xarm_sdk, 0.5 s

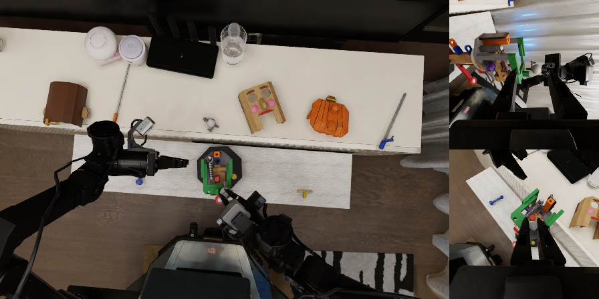R 312 -40 231, 55 67 -50, 78 -63 1, 10. L 374 64 210, 4 -98 -17, -9 -17 98, 44. Camera 384 -34 870, 5 1 -100, 8 -100 -1
right.set_servo_cartesian([311.5, -40.3, 231.0, 179.4, -59.9, 51.4])
right.set_gripper_position(83)
left.set_servo_cartesian([374.2, 63.7, 210.5, 99.9, -5.6, 1.3])
left.set_gripper_position(383)

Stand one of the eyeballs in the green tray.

right.set_servo_cartesian([310.5, -39.9, 214.3, 179.3, -59.4, 51.5])
right.set_gripper_position(0)
left.set_servo_cartesian([374.2, 63.8, 210.7, 99.9, -5.6, 1.4])
left.set_gripper_position(387)
